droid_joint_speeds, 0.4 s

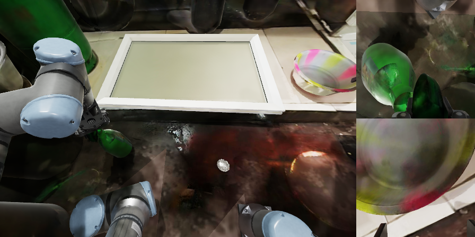R joints -123 -111 -81 -66 105 -6, 547 -728 264, 32 11 -94, -39 -89 -23, 88. L joints -70 -59 -119 -95 110 -206, 255 353 292, -17 30 -94, -68 65 33, 34. Camera 74 0 754, 49 7 -87, 7 -100 -4

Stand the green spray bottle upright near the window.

[0.31, 0.58, -0.72, 0.15, -0.12, 0.09, 0.00, -0.70, -0.49, 0.35, -0.07, -0.12, -0.72, 1.00]
